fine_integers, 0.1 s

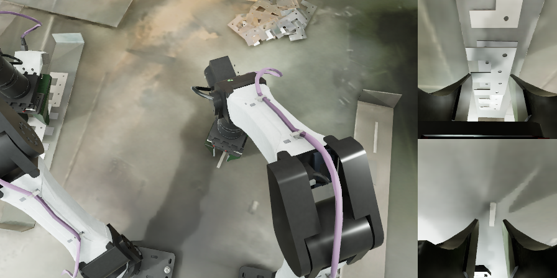R 275 7 24, 2 2 -100, -23 -97 -2, 30. L 280 471 39, 3 2 -100, 8 -100 -2, 48. Camera 67 4 696, 33 6 -94, 17 -99 0
27457,705,2437,-31019,3559,-355,3017,27965,47114,3947,-31220,-1307,-417,4804

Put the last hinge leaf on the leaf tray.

27200,548,1525,-31218,3582,53,2980,27799,46824,1905,-31478,-1456,199,6132
